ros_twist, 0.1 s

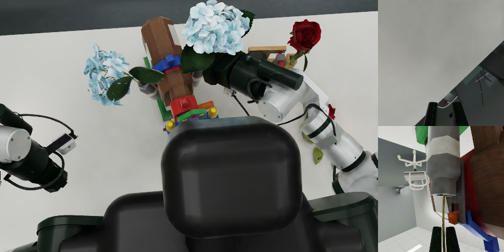R 444 -45 281, 61 68 -40, -69 70 15, 4. L 167 357 201, -28 -21 -94, -60 -72 34, 16. Camera 60 26 1192, 22 -2 -98, -8 -100 0

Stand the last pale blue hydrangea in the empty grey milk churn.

right_twist: {linear: {x: 0.000, y: 0.000, z: 0.000}, angular: {x: 0.00, y: 0.00, z: 0.00}}
right_gripper: {position: 0.000}
left_twist: {linear: {x: 0.000, y: 0.000, z: 0.000}, angular: {x: 0.00, y: 0.00, z: 0.00}}
left_gripper: {position: 0.016}
